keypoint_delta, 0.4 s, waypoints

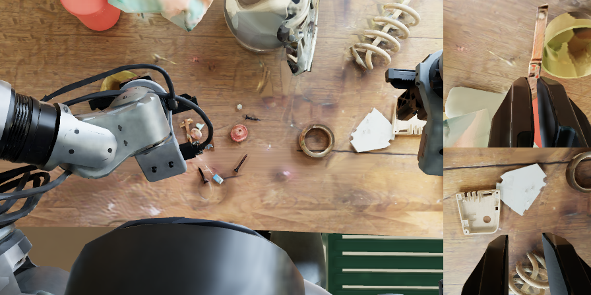R 215 563 65, -2 98 -19, -100 0 9, 19. L -100 623 98, -10 94 32, -96 0 -29, 5. Camera 705, -1 100 4, 100 1 0

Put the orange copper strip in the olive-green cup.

R500500500496500500504500499 L459512496497483538487483534
